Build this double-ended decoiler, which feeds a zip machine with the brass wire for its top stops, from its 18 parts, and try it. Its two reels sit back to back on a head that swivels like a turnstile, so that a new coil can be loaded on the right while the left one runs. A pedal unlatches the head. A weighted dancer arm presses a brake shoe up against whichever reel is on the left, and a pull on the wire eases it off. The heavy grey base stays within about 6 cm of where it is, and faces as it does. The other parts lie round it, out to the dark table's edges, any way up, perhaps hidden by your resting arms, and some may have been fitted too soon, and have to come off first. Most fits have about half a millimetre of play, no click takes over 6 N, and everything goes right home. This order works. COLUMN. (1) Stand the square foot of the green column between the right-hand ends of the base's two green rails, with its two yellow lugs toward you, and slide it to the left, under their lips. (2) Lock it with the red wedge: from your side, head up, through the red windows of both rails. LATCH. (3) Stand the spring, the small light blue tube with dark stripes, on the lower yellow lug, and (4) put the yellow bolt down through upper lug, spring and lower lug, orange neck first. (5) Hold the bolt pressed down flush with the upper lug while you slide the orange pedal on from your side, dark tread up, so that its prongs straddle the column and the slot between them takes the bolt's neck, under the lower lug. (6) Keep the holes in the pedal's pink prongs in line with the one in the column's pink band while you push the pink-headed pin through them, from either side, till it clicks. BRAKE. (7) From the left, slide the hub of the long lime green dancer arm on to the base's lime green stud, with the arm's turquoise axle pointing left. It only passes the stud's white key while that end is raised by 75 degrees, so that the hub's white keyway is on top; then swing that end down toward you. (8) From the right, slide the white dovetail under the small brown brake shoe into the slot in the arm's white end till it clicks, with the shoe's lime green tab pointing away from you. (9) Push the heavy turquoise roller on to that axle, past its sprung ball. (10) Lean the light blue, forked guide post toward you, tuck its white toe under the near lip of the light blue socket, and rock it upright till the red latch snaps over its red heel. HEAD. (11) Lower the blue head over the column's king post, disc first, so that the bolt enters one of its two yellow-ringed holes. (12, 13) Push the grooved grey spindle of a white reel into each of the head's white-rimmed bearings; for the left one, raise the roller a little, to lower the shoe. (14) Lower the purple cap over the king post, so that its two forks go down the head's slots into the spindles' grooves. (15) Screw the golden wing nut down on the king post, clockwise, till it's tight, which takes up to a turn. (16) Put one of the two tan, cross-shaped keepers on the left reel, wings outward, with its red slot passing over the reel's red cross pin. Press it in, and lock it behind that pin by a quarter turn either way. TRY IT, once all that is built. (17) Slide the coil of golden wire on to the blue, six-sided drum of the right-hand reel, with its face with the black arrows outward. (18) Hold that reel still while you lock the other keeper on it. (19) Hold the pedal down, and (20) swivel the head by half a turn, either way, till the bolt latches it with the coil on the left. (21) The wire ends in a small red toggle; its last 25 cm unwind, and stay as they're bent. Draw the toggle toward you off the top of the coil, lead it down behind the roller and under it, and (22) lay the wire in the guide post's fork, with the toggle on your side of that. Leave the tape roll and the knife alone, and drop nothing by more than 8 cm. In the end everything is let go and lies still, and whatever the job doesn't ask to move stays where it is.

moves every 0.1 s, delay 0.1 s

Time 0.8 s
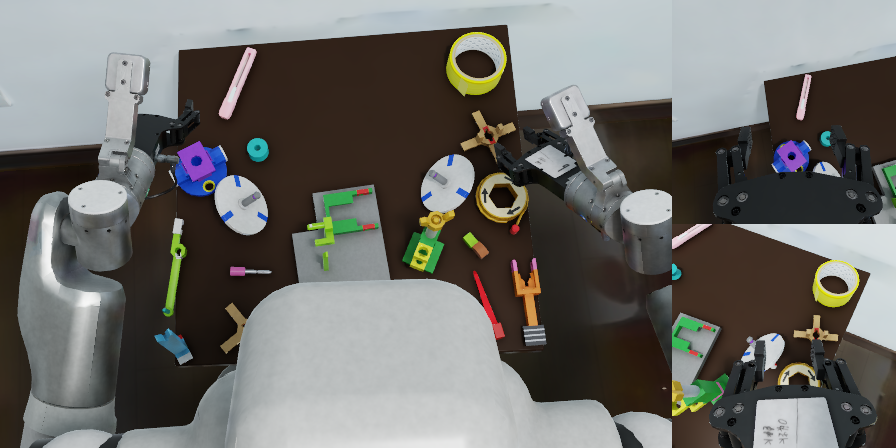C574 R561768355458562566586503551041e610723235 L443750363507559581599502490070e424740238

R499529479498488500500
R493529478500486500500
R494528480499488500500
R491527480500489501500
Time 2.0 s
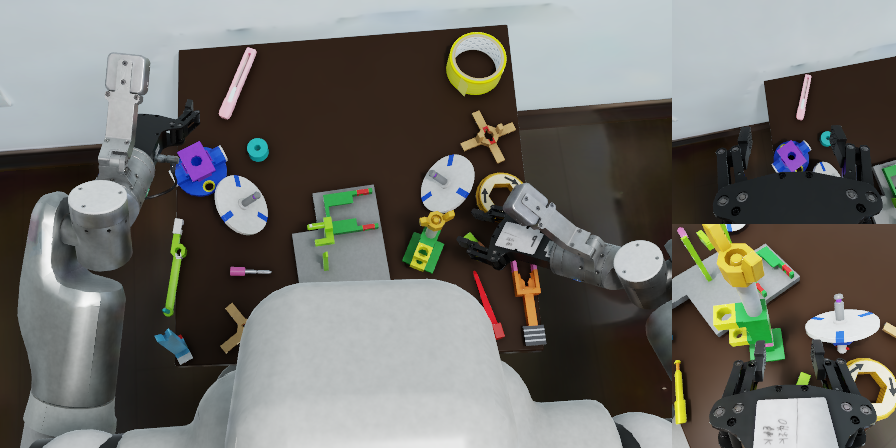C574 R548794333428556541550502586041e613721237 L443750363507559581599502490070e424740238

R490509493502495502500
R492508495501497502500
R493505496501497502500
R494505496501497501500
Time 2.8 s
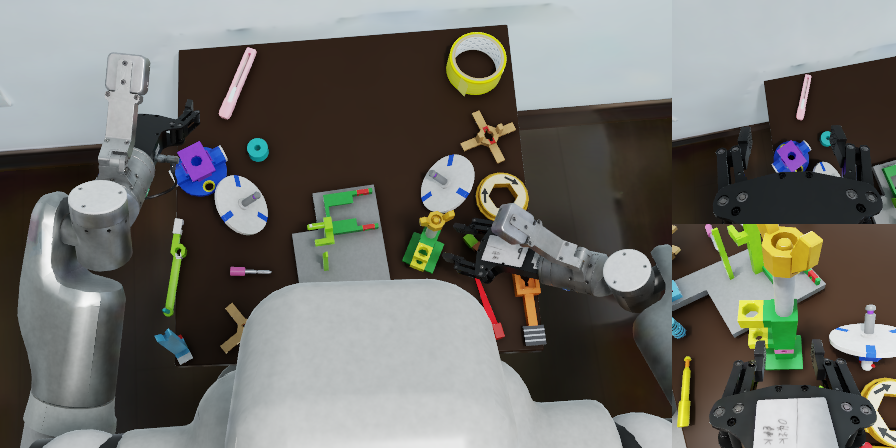C574 R543799329421551535541501591041e610724239 L443750363507559581599502490070e424740238

R498502499
hold
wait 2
R492505503
R487508506
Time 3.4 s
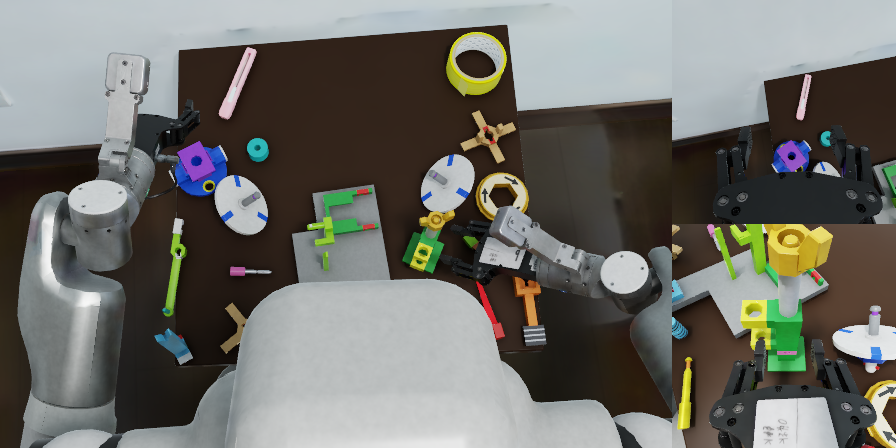C574 R542800329421550535540501592041e609725240 L443750363507559581599502490070e424740238

R487507506
R490506506
R491505505
R493504504
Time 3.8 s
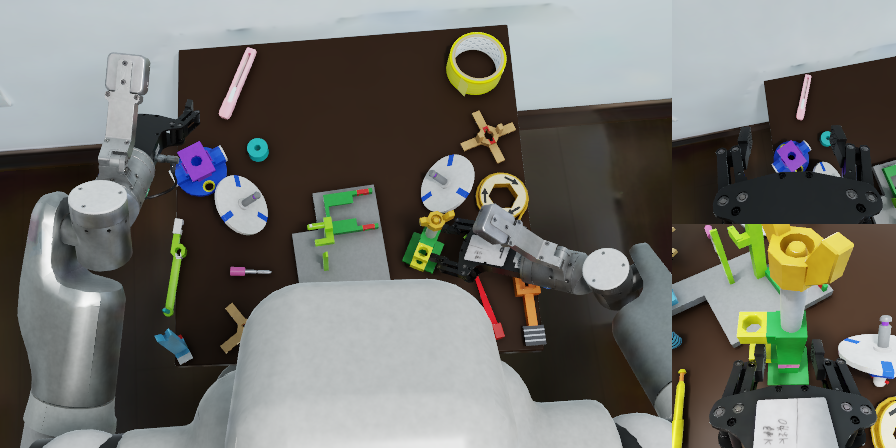C574 R537802330421550534540501592041e606728242 L443750363507559581599502490070e424740238

R494504504
R495504503
R494504503
R495504503
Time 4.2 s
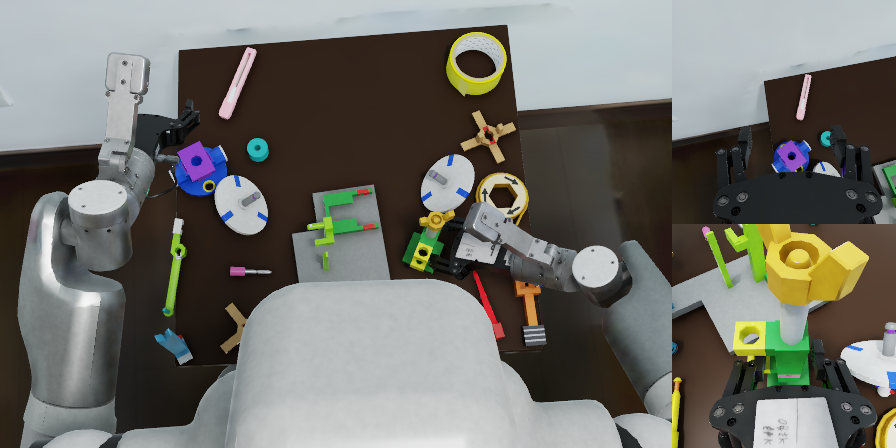C574 R534804332421550534540500592041e604730243 L443750363507559581599502490070e424740238

R496503503
R498501502501500500469
R499501501500500500469
R500501500500500500480
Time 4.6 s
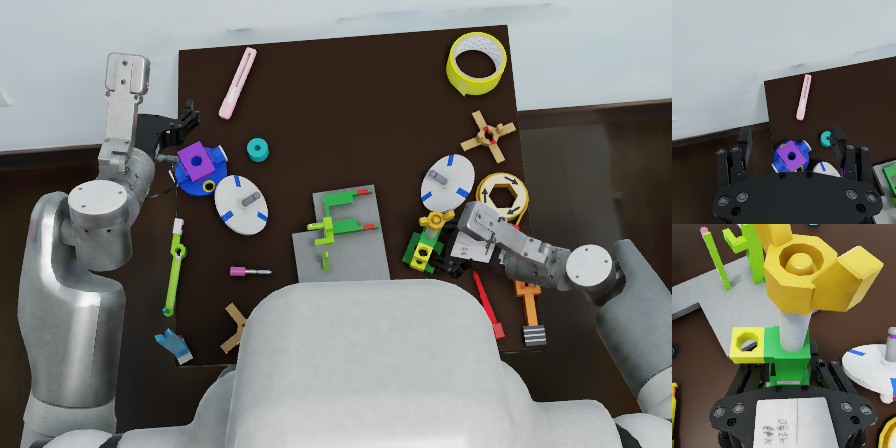C574 R533805332420550535540500592027e603731244 L443750363507559581599502490070e424740238

R500501500500500499487
R500501500500500499487
R500501499500500500487
R501501499
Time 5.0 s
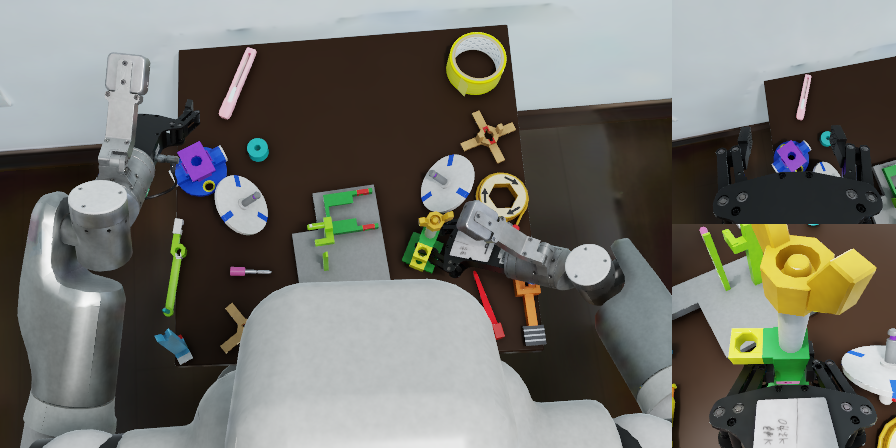C574 R533805333421550535540500592024e603731244 L443750363507559581599502490070e424740238

hold
hold
hold
R497488503500496499490
R493475506501491497490
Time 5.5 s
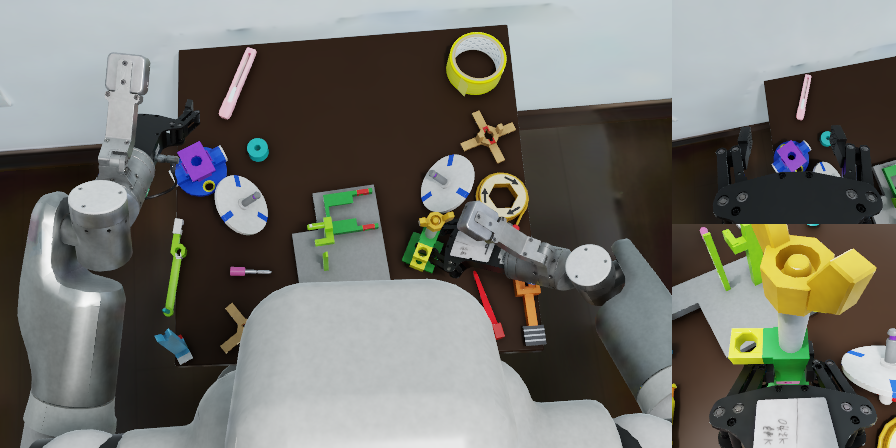C574 R533805332420550533539500592024e603730245 L443750363507559581599502490070e424740238

R484471516504485498490
R478477521504482498490
R475485526505482499490
R475489526505483501490
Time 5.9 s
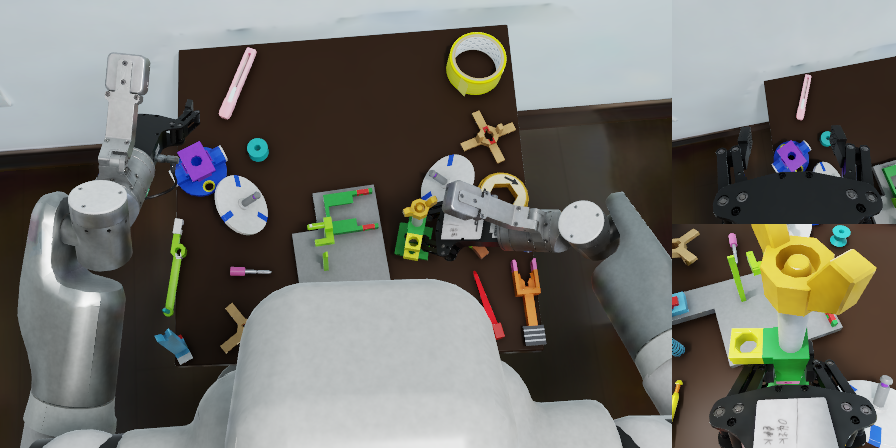C574 R525797337416553514514496599024e602730256 L443750363507559581599502490070e424740238

R483493519503489501490
R487493517503492501490
R487495513503491501490
R486494514503492502490
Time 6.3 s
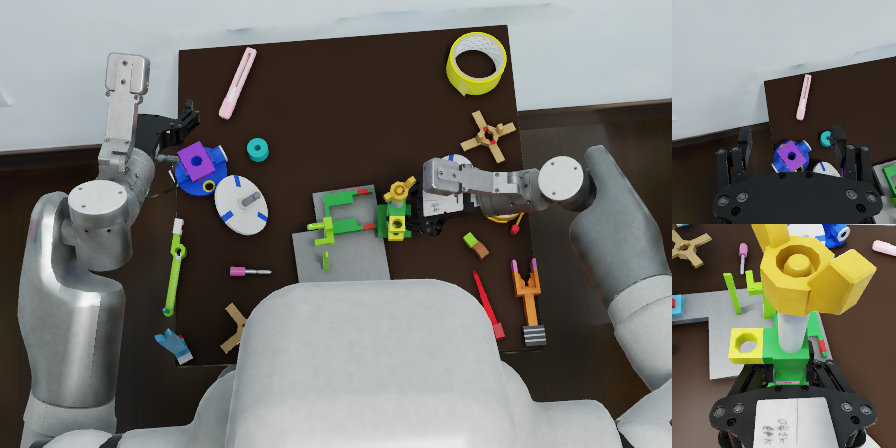C574 R519795342415552503499493600024e596731269 L443750363507559581599502490070e424740238

R489494512502493502490
R492495509502495501490e497493521
R493498508502496501490e499492518
R496502505502496500490
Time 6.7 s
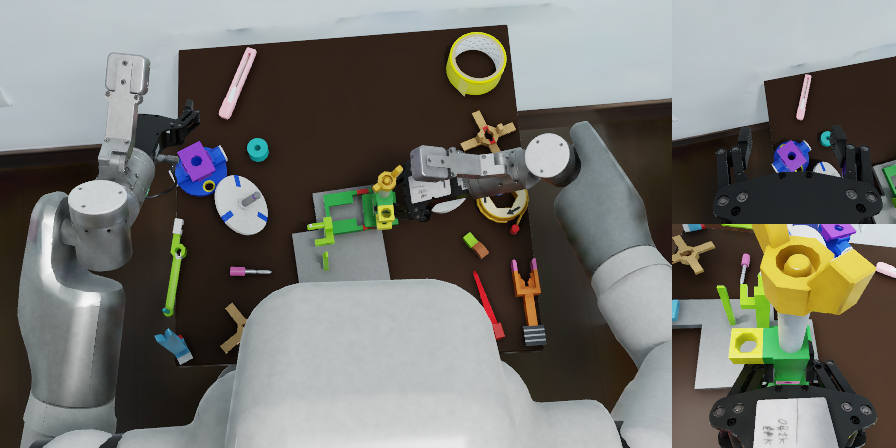C574 R516795345414550497492492599024e592731276 L443750363507559581599502490070e424740238

R494502505501496501490
R493501505501496501490
R494501506501497501490
R496499504
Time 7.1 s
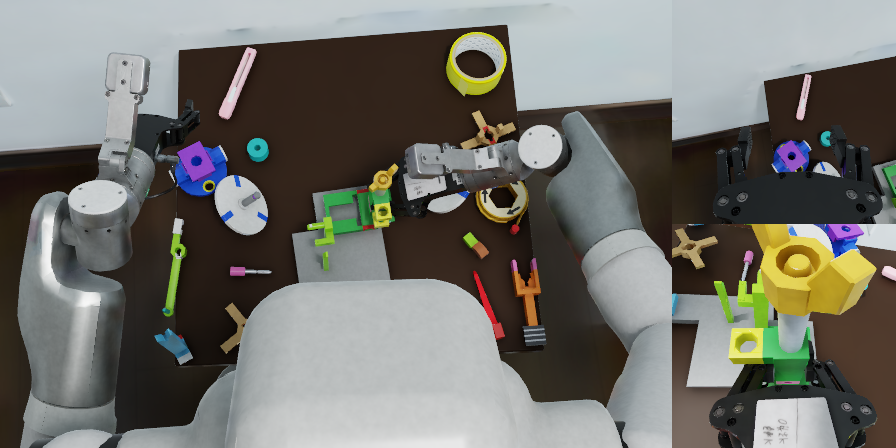C574 R514797346414550493487491599024e590730281 L443750363507559581599502490070e424740238

R498498503e502496505
R499497502e504496504
R500498501
R499497502
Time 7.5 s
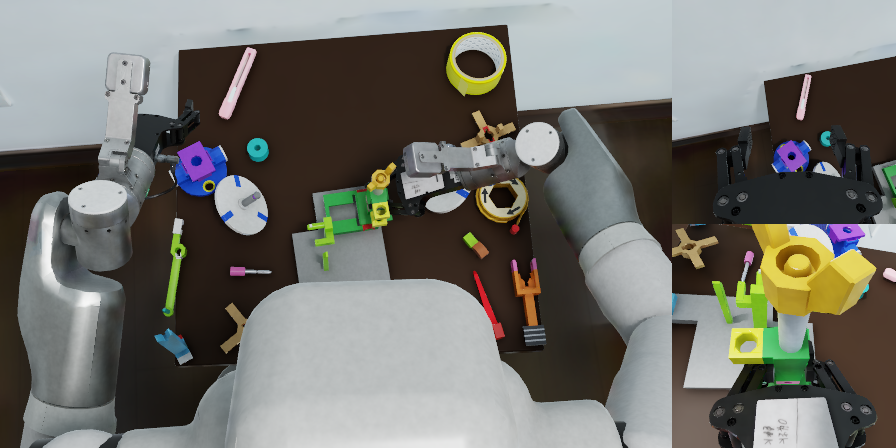C574 R514797347414550492486491599024e589729283 L443750363507559581599502490070e424740238

R498497502
R499498501
R499498501
hold
hold
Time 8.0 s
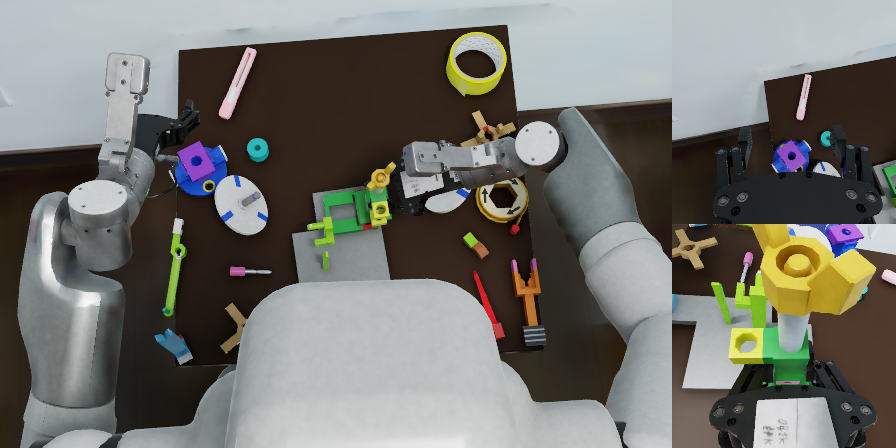C574 R513796347414550492486490598024e589729283 L443750363507559581599502490070e424740238

hold
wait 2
R501503500
R501506501
R501506500
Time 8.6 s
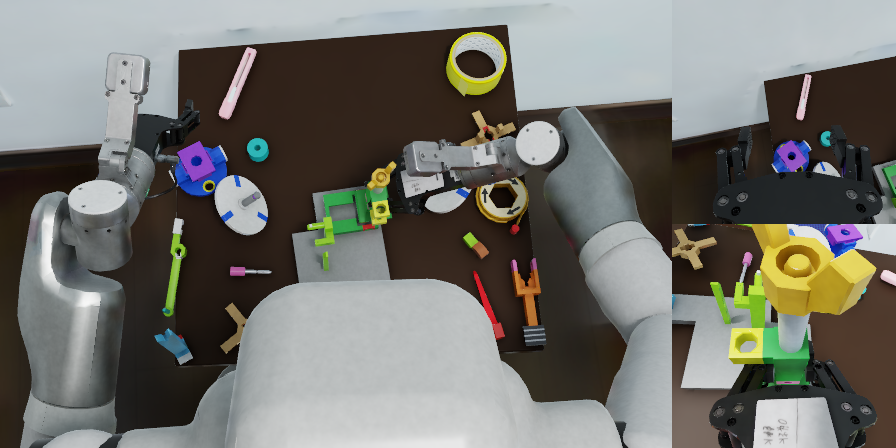C574 R513797347413550493486490598024e589729284 L443750363507559581599502490070e424740238

R500504498
R500504497
R500506498498500500490e501495506
R500507498495500499490e498494511
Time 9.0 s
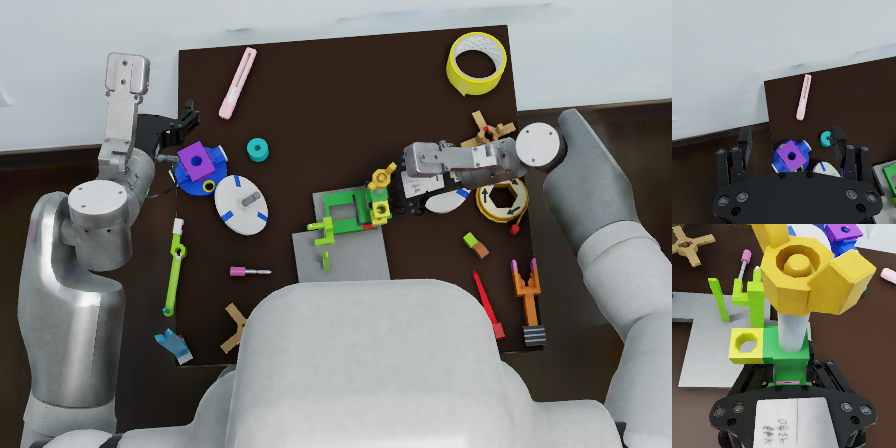C574 R513798347413548493487491599024e588728285 L443750363507559581599502490070e424740238

R502507502495499498490
R501506503495499499490
R499506503495500499490
R498506503495500499490
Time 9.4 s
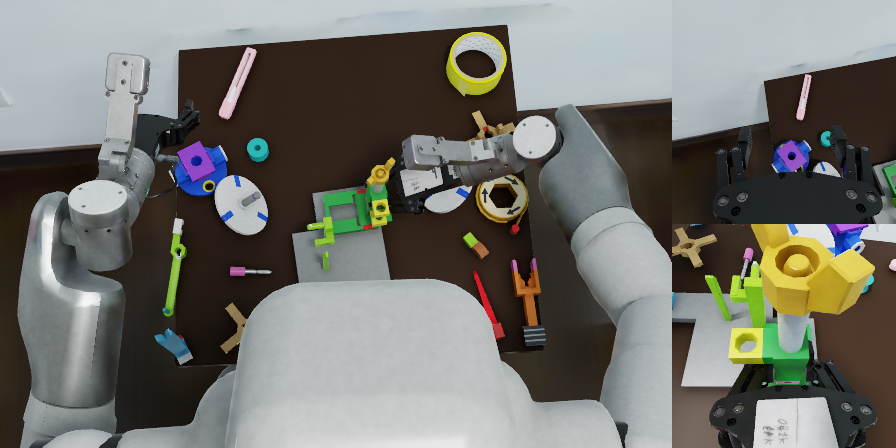C574 R514800348414550489486498599024e585727289 L443750363507559581599502490070e424740238

R496503501
R495501500
R494501499e503496503
R492501498e503496504
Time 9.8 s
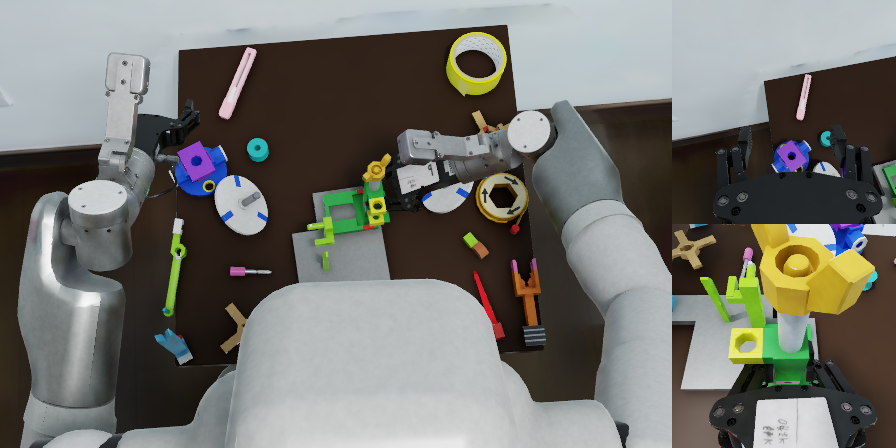C574 R512801349414549488486501599024e582726291 L443750363507559581599502490070e424740238

R496501498
R495500498
R494500499
R493500499
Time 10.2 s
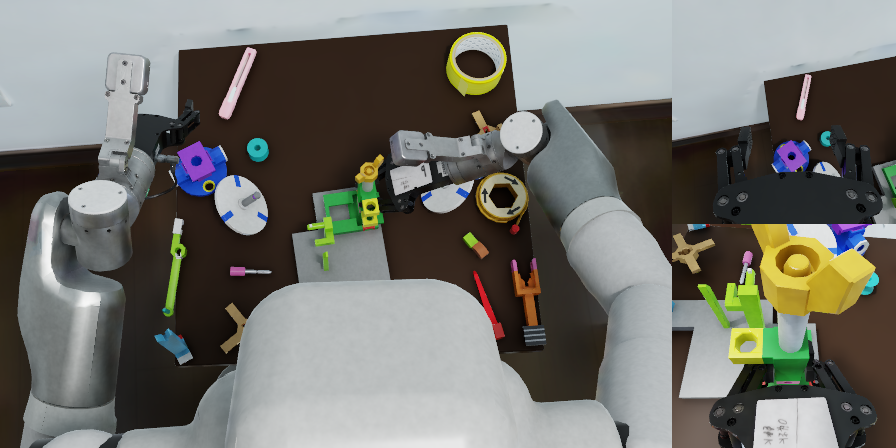C574 R510801348414550488486501599024e583725292 L443750363507559581599502490070e424740238

R492501498
R492500498
R493500498
R492500498
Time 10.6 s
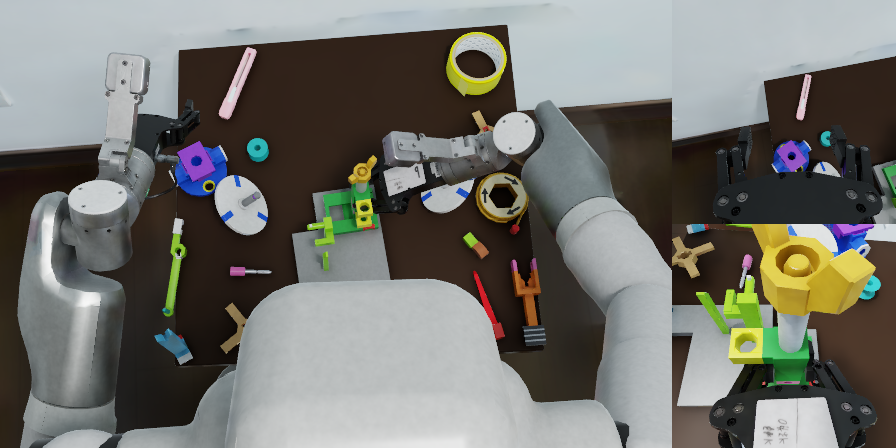C574 R508801348414550487486501599024e582726292 L443750363507559581599502490070e424740238

R491500498e500497504
R492500498e501496504
R494501498
R493500499
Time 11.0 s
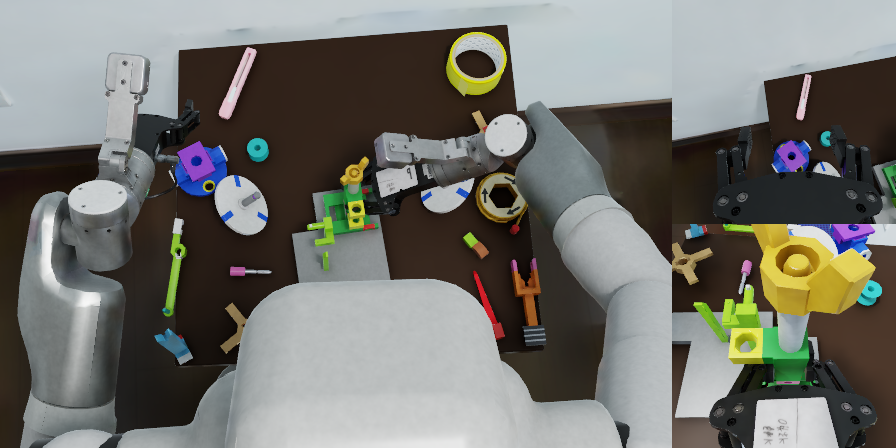C574 R505801348414550488486501599024e582725293 L443750363507559581599502490070e424740238

R494500499
R495500499
R495500499
R496500499
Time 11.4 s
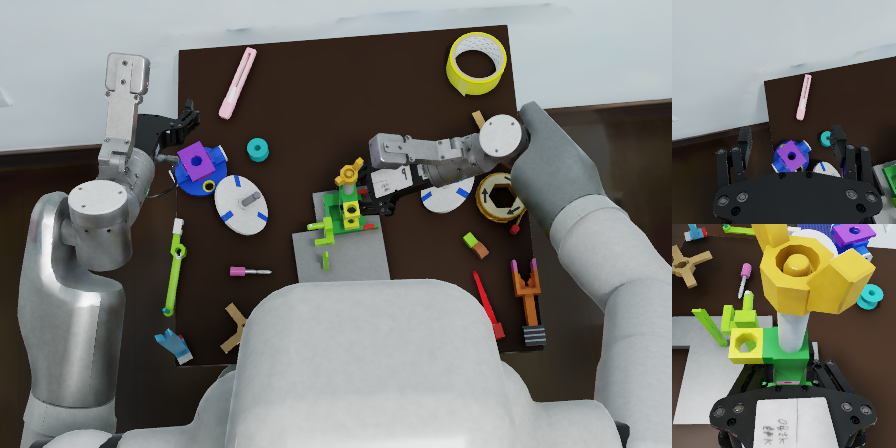C574 R503801348414550488486501599024e582725293 L443750363507559581599502490070e424740238

R497500499
R498500499
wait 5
R499500499
R500501499
R500501499500500500514
R500500499500500500513
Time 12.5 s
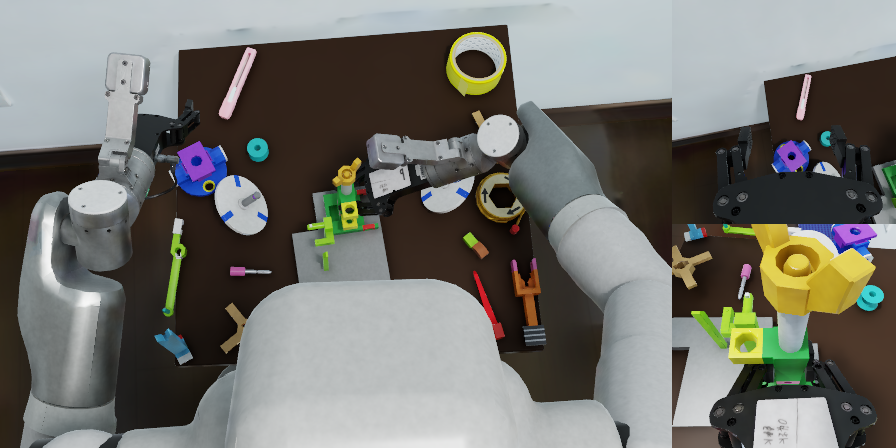C574 R502801347414550488486501599025e581725293 L443750363507559581599502490070e424740238

R501501499500500500510
R502502500
R503502500
R502501500
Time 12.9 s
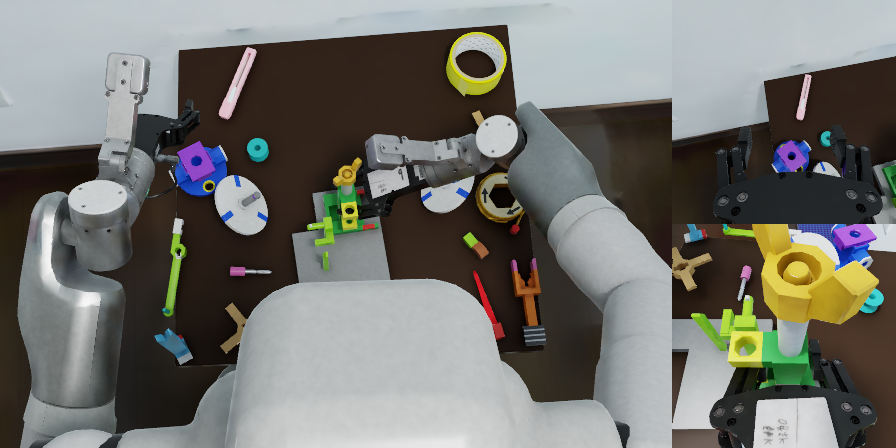C574 R502801347414550488486500599036e581725293 L443750363507559581599502490070e424740238

hold
R515501501
R528501503
R536502498501501495500
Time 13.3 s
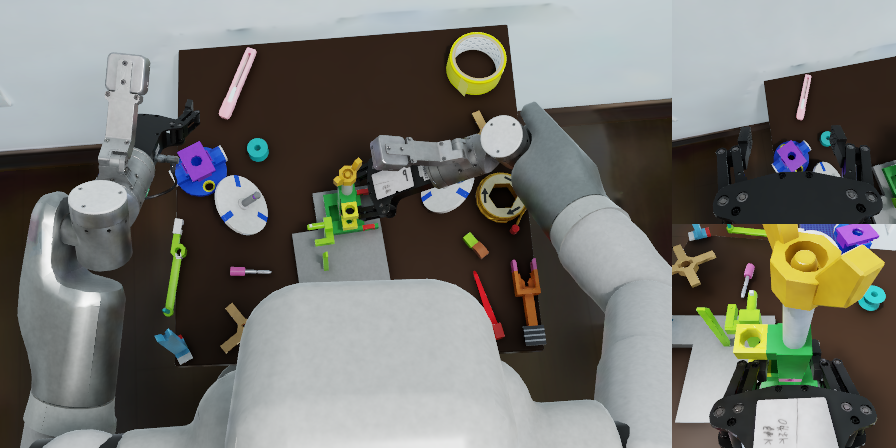C574 R507802347414550487485501599036e585724292 L443750363507559581599502490070e424740238

R534502491502500492500
R529502484502499492500
R526504479501499490500
R525504474502498488500
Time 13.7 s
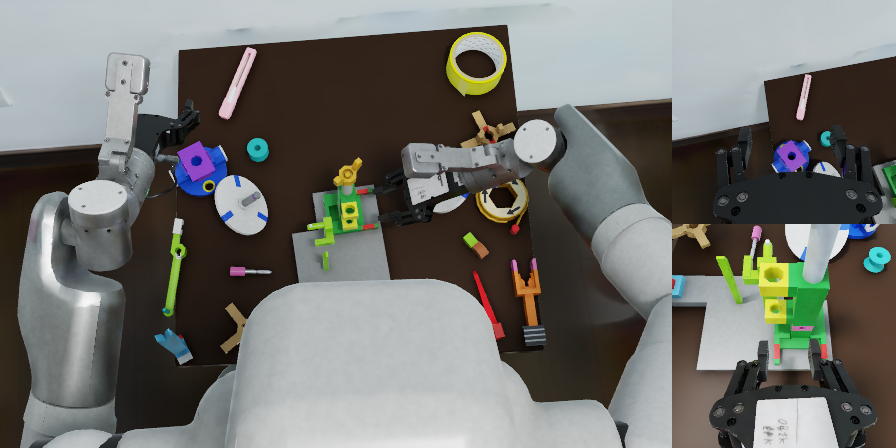C574 R519802344420559489486500599036e595722288 L443750363507559581599502490070e424740238

R522504474502498488500
R522503473502498488500
R523503472502498488500
R522503474502499489500
